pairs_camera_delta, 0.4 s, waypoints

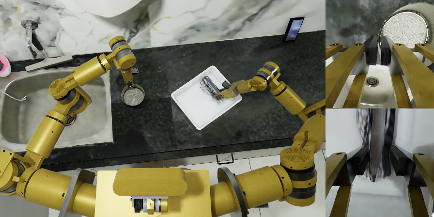R 295 -79 1399, -23 5 97, 76 -61 21, 34. L -162 -115 1307, 0 32 95, 31 90 -31, 5. Camera 1328, -1 -31 -95

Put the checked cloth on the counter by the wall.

R: position x=+1 y=-2 z=-3 rotation rx=+0.5 ry=+0.2 rz=+0.0 grip=-34 | L: position x=+0 y=+0 z=+0 grip=-5
